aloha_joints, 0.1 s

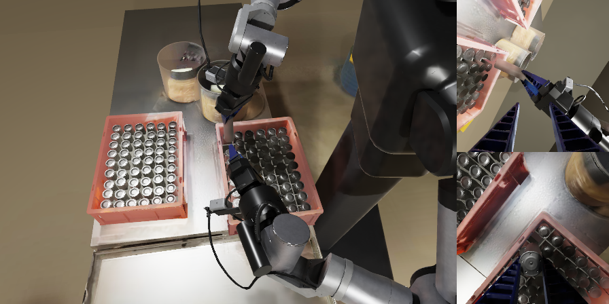R joints -74 -46 70 -116 -58 89 33, 356 -98 215, 29 -9 -95, -58 -81 -10, 29. L joints 6 40 -11 -115 106 45 51, 320 63 272, 42 -87 -25, 50 -1 87, 44. Camera 296 468 860, 6 -57 -82, -99 -10 0
[0.099, 0.695, -0.187, -2.010, 1.851, 0.794, 0.891, 0.42, -1.283, -0.796, 1.218, -2.017, -1.010, 1.558, 0.579, 0.28]

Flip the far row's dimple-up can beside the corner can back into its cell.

[0.099, 0.695, -0.187, -2.010, 1.851, 0.794, 0.891, 0.43, -1.311, -0.727, 1.271, -1.993, -0.965, 1.612, 0.598, 0.00]
